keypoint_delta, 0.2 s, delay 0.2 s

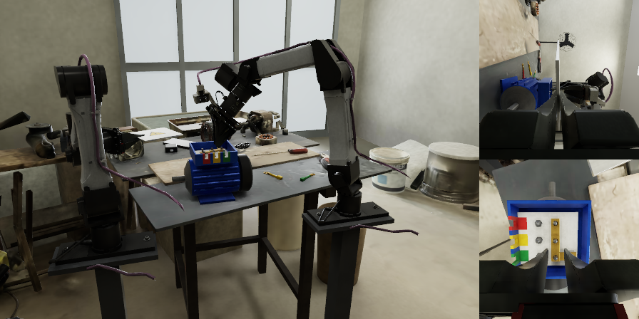R -71 311 1086, -64 75 -16, -26 -2 97, 25. L -311 295 1086, 57 1 82, -1 -100 2, 4. Camera 484, 0 32 95, 100 0 0

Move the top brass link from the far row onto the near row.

R496509500502502503504503494 L500500500500505500500496500
